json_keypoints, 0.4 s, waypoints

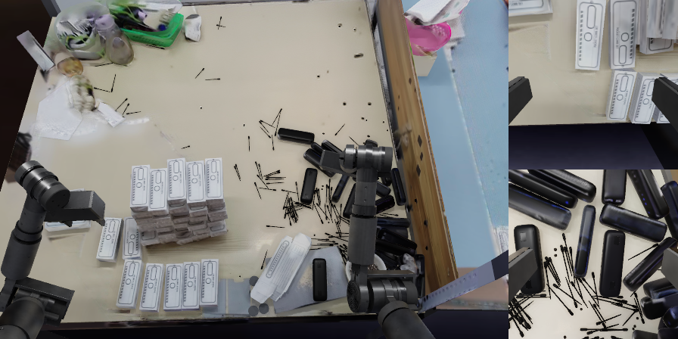R 623 -309 175, 34 -20 -92, -33 -94 8, 80. L 460 409 232, 3 -3 -100, 0 -100 3, 80. Camera 25 -41 1354, 46 1 -89, -2 -100 -1
{"right": {"points": [581.8, -284.8, 284.8, 639.9, -262.0, 170.8, 606.5, -355.9, 178.8]}, "left": {"points": [456.1, 413.0, 351.4, 459.7, 359.5, 233.0, 460.0, 459.4, 230.0]}}

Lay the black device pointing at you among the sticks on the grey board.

{"right": {"points": [621.5, -197.7, 170.0, 680.1, -161.3, 59.8, 656.2, -258.4, 60.5]}, "left": {"points": [454.8, 411.8, 349.6, 458.3, 358.1, 231.3, 458.7, 458.0, 228.2]}}
